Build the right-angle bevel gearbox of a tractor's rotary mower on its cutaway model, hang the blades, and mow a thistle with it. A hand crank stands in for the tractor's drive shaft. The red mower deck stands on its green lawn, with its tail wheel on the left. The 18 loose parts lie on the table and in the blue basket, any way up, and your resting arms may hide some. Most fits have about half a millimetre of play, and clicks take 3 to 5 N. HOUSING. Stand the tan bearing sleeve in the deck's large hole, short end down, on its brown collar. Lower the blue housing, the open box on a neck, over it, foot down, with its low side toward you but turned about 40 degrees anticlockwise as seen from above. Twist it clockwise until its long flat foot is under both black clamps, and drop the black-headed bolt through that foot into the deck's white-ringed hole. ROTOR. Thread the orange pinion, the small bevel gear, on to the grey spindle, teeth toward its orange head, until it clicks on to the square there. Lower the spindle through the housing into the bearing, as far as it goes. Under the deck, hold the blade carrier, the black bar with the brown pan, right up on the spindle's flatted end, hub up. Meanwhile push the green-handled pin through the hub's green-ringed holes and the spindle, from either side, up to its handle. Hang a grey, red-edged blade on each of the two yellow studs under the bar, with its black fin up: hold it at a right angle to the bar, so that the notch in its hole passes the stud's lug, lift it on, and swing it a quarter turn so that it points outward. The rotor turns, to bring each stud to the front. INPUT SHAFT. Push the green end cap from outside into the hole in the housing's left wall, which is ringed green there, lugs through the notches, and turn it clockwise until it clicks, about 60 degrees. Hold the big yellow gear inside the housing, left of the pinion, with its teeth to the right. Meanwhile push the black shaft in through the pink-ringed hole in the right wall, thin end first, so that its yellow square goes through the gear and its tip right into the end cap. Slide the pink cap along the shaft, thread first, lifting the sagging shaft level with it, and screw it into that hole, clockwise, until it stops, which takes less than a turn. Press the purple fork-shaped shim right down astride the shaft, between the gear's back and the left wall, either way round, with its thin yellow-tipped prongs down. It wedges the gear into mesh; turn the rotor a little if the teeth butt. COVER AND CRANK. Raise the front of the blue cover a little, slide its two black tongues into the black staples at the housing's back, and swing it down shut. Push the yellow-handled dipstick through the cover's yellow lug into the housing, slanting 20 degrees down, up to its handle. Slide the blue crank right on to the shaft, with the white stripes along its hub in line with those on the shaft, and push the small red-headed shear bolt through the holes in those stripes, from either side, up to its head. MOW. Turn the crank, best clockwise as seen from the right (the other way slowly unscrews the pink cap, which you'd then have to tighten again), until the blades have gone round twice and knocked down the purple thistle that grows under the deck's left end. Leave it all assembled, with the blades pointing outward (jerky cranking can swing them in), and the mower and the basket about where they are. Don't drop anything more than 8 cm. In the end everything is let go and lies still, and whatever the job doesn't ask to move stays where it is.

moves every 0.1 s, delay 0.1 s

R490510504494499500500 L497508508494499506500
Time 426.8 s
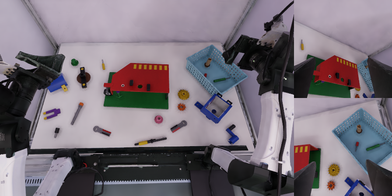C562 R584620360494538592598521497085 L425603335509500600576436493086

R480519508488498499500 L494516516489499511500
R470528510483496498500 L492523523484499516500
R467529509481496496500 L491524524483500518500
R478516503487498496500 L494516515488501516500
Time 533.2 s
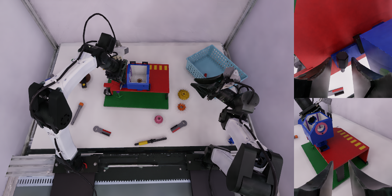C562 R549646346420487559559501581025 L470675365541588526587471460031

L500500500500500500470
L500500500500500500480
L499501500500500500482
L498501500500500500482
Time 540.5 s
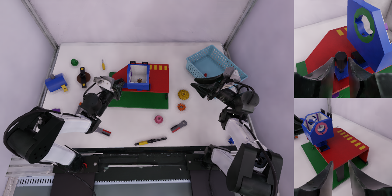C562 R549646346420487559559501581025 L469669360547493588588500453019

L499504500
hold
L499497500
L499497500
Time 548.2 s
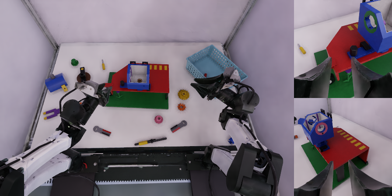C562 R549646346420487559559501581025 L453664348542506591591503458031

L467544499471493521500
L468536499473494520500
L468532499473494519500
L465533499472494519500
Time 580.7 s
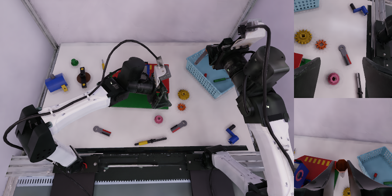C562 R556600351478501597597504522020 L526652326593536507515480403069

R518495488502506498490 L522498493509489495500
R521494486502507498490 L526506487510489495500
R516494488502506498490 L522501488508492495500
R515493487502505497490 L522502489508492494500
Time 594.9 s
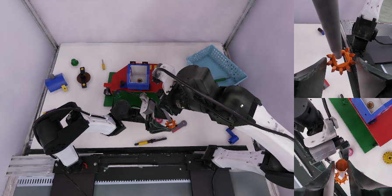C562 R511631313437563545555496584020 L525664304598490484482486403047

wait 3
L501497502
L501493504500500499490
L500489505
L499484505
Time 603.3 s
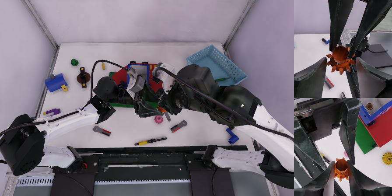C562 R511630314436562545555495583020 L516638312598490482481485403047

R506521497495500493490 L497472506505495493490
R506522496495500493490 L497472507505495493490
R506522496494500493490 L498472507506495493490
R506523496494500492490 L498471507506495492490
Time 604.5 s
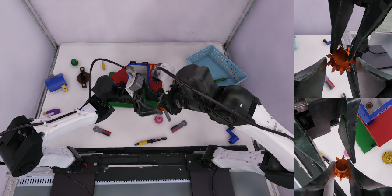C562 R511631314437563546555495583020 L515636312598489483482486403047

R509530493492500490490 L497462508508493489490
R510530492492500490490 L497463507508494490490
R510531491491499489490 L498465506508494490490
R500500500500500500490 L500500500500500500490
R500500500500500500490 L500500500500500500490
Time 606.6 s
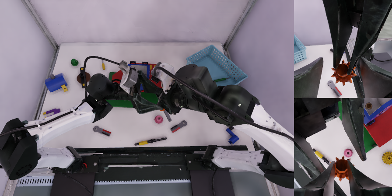C562 R511631314437562546556495583020 L514628314598484487485492401060

R498491502503500503490 L492509500495503506500
R497493503502500502490 L491502501497502504500
R497495502 L490495501
R498496502 L490491501500501500500
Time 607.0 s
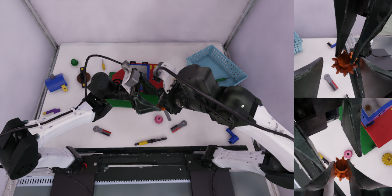C562 R510630314436561547556495583020 L513632315598488486485487402060

R498497501 L490487501
R499497501 L490483500
R499498501 L491483500
L492483499
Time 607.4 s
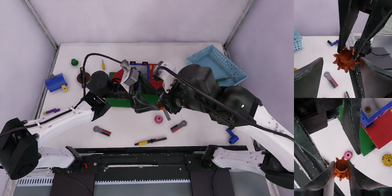C562 R510629314435560547556495583020 L511632316598489487485486402060

L494483497502501498500
L495483496502501497500
R500498500 L495483496502501497500
L495483496502501497500
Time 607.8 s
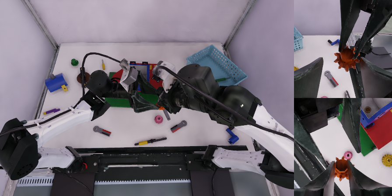C562 R510629315435560547556495583020 L511632316599489487485486402060

L496484497502501497500
L497487498
L499494500
hold
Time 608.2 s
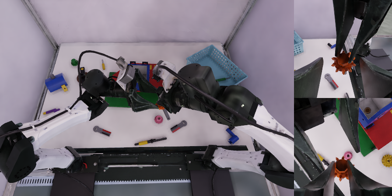C562 R510629315435560547556495583020 L510628315598487485484488402060

L501502501
L501502501
L501502501
L501502501
L501502501
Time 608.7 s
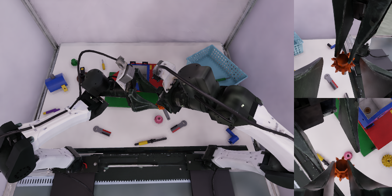C562 R510629315435560547556495583020 L510627315598487485484488402060

L501502501
L501503501
L501503501
L501503501
L501503501
L501503501
L500503500
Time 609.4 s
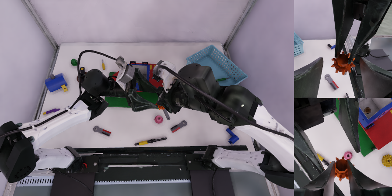C562 R510629315435560547556495583020 L510628315598487485484488402060

hold
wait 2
R497492510500507500490 L490489505502499500500
R493483520500515501490 L481477509503498499500
R489479530501521501490 L471480519507494499500
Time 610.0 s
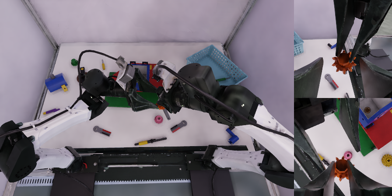C562 R509626316436559549558495581020 L508628317598487486484488402060

R489483535501525500490 L466483523510491499500
R495492530501523499490 L471490517510492500500
R498493529501523499490 L472499519511491501500
R498492529502524499490 L472506521511490502500
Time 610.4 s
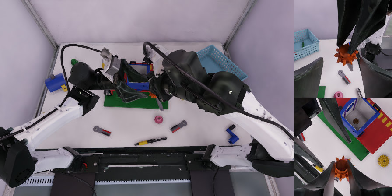C562 R504621325446559561572494569020 L499623325599486495494498400060

R498490527503522500490 L473509522510489502500
R496492529504523500490 L470511523510488503500
R498495529504524499490 L468512522511488503500
R499495526504522499490 L470511520510489503500
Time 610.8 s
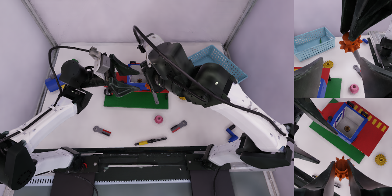C562 R500618332457556571583493556020 L490624334599487506507509401060

R498495527506523500490 L467512519510488504500
R499496527506523499490 L467511518511488504500
R500495524507522499490 L469511515510489504500
R498495526508523500490 L466512516511488505500
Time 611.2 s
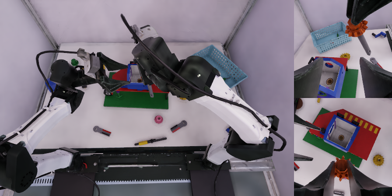C562 R496615339469552580591492540020 L479626341598488518520520404060

R499497526509525500490 L465515515511488506500
R502497521508521500490 L472514511508490505500
R501497522509522500490 L473514509507490505500
R502498522510523500490 L474514508507491505500
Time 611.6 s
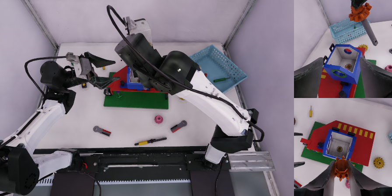C562 R493615345482547586596491525020 L470628346595490529531531410060

R500496524512525501490 L472514508507490505500
R499500524513525501490 L473513507506491505500
R503505524513525500490 L484511501504495504500
R506505524514524500490 L492508498501498503500
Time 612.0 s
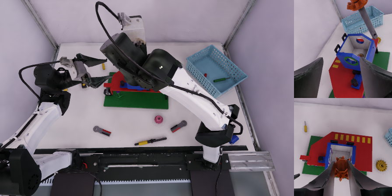C562 R489615352497538592600493506020 L461630350592491538538539416060

R510508526514522501490 L498508496
R510511528515520503490 L500508495
R512518525513516503490 L500507496
R513518520510513503490 L500506496
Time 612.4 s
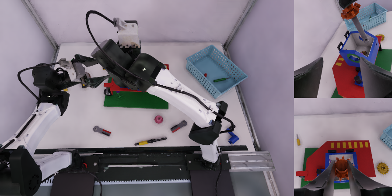C562 R488623358510531595599490492020 L461630350592492538538540417060

R516503514510511505490 L500506496
R517491508510509507490 L500505497
R518491504509508505490 L500503498
R518495502507507503490
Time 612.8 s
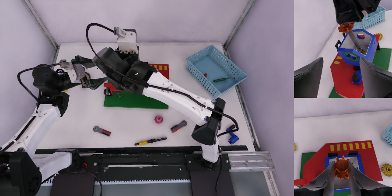C562 R488628361513527595599494488020 L461632349592493538538539416060

R517498503506507502490
R516501503505506500490
R516502502504506500490
R517501501504506499490
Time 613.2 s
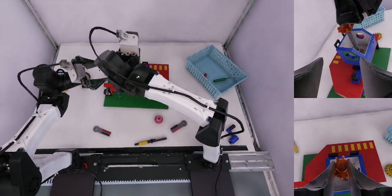C562 R487630361513526596599496488020 L461632349592493538538538416060

R518498501504506500490
R518496501504506500490
R518494501503506499490
R518493501503506499490
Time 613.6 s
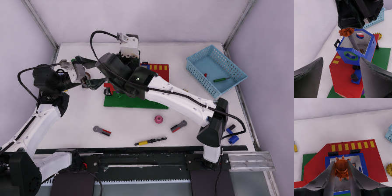C562 R487632361513526596599497488020 L461632349592493538538538416060

R518493500503506499490
R518493500503506499490
R518493501503506499490
R517494500503505499490
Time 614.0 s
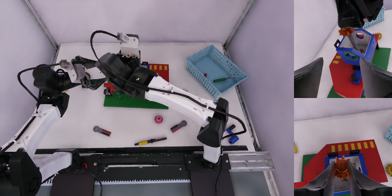C562 R489631361514525596599497486020 L461632349592493538538538416060

R513496500502504499490
R506498500
hold
R497503500
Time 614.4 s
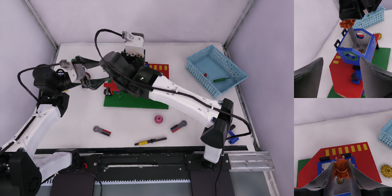C562 R493629361518522596598497482020 L461632349592493538538538416060

R497503500
R497503500
R497503500
R497503500
R497503501
R497503501
R498503501
R497503501
R497503501
R497503501
R498502501
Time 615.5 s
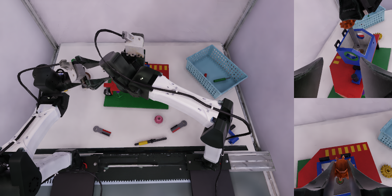C562 R493630362519522596598496482020 L461632349592493538538539416060

hold
hold
R499498500
R499498500
R498500497499499502490
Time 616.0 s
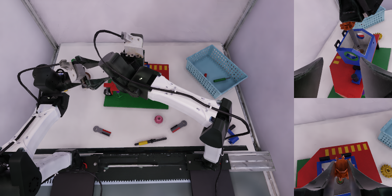C562 R492630362519522596598496482020 L461632349592493538538539416060

R497503495
R496505493498499503490
R497505494
R497507495
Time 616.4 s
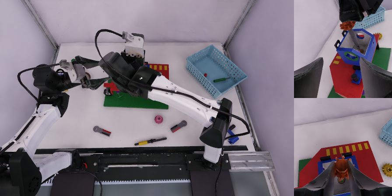C562 R492630361518523595598499481020 L461632349592493538538539416060

R496509496
R497509496
R497509496
R497508496
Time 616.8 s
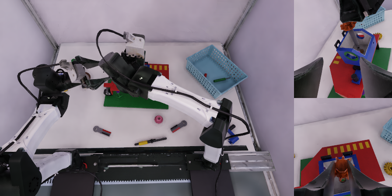C562 R492630361518524595598500481020 L461632349592493538538539416060

R497508496
R497508496
R497508496
R498508497
R499507498
R500503499
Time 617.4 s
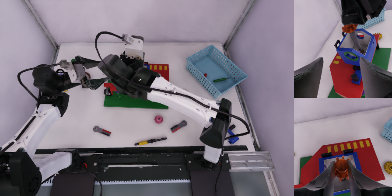C562 R491633360517525595598498482020 L461632349592493538538539416060

hold
R500498500
R500498500
hold
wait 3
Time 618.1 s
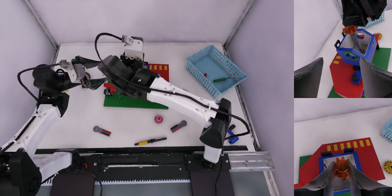C562 R491633360517525595598499483020 L461632349592493538538539416060

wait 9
R502501501
R503504502502501501490
R504506502
R504505502
R502501502
R502496502
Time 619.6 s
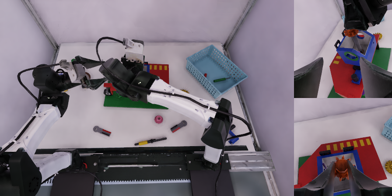C562 R491636360518524595598499482020 L461632349592493538538539416060

R502495501
R502495501
R502495501
R502495501
R502495501
R502496501
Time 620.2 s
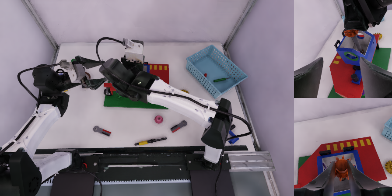C562 R491635360518523596598499482020 L461632349592493538538539416060

R501497501
hold
hold
hold
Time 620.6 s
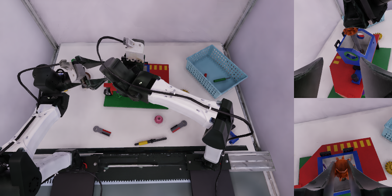C562 R492634360517523596598500482020 L461632349592493538538539416060

hold
R499504501499499500490
R498507501
R498508501499498500490
R498510501
R498511501
R499508501
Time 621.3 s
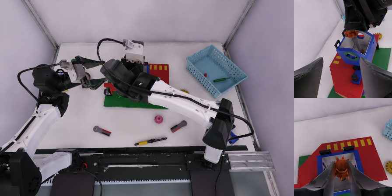C562 R491637360517524596599499483020 L461632349592493538538539416060

R499509501
R499509501
R499508501
R499509501
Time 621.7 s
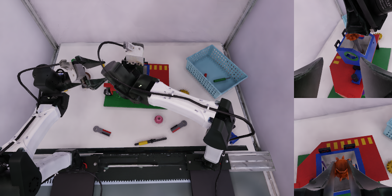C562 R491639360516524596599499484020 L461632349592493538538539416060

R499509500
R499509500
R499510500
R499509500
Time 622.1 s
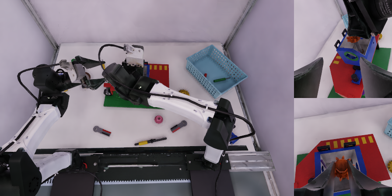C562 R491642361516524596599499484020 L461632349592493538538539416060

R500509500
R500509500
R500509500
R500508500
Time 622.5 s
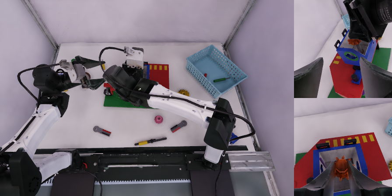C562 R491645361516524596599499484020 L461632349592493538538539416060

R500508500
R500509500
R500508500
R500509500
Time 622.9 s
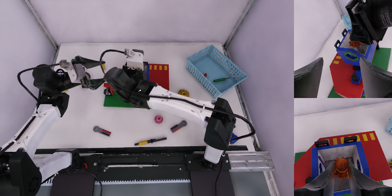C562 R491647361516524596599499484020 L461632349592493538538539416060

R500509500
R500509500
R500509500500501501490
R500510500
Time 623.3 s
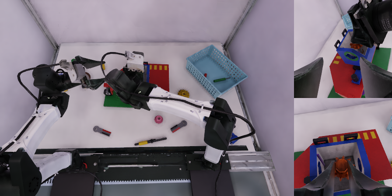C562 R491649361516524596599499484020 L461632349592493538538539416060

R500510500
R500512500
R500513500
R500512500
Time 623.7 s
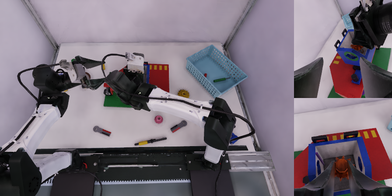C562 R491651361516524596599499484020 L461632349592493538538539416060

R500513500
R500513500501501500490
R500513500
R500510500
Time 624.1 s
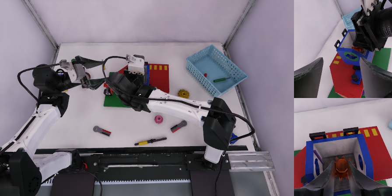C562 R492654361516524596599500484020 L461632349592493538538539416060

R500505501
R500507501500501499490
R499510500499501499490
R499512500498500498490
R499513500498500497490
R498516500497499497490
R498519499496499496490
R497522499495498496490
R497523499495498496490
R497526499495498495490
R496528498494498495490
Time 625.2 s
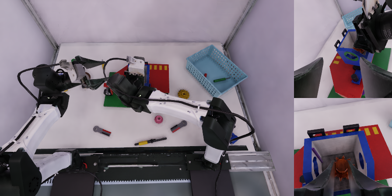C562 R492655361515524596599500484020 L461632349592493538538539416060

R496529498494497494490
R496529498493497494490
R496530498493497494490
R496532497492497493490
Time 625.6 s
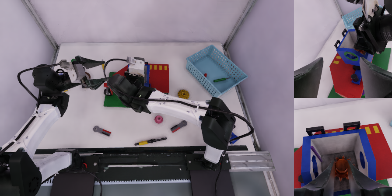C562 R492656361515524596599500484020 L461632349592493538538539416060

R496535497492496493490
R496536497491496492490
R496536497491496492490
R496536497491496492490
R496536496491496492490
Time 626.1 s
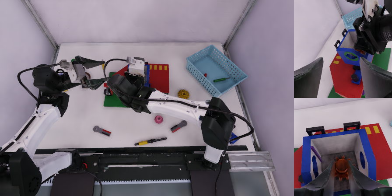C562 R492656361515524596599500484020 L461632349592493538538539416060

R496536497491496492490
R500500500500500500490
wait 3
R499502500499499500514
R499502500499499500509
R499502500499500500508
R501502499
R502502499
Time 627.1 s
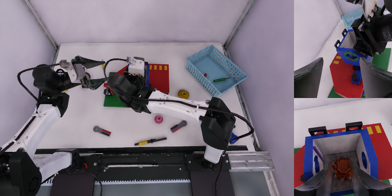C562 R491656361514525596599501485029 L461632349592493538538539416060

R502502499
R500495496501501501500
R498488493502501503500
R497488491501501501500
R497488488500500499500
